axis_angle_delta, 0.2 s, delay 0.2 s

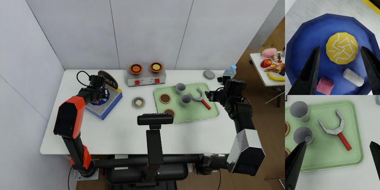R 300 -351 228, 76 -1 -65, -1 -100 0, 86. L 387 274 86, 57 6 -82, 10 -99 0, 56. Camera -169 40 955, 53 -2 -85, -1 -100 1

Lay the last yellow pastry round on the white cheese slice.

right position: 0.0 0.0 0.0; gripper: 8.5
left position: 0.2 -0.2 -0.8; rotation: 0.05 0.19 -0.98 0.4; gripper: 5.7
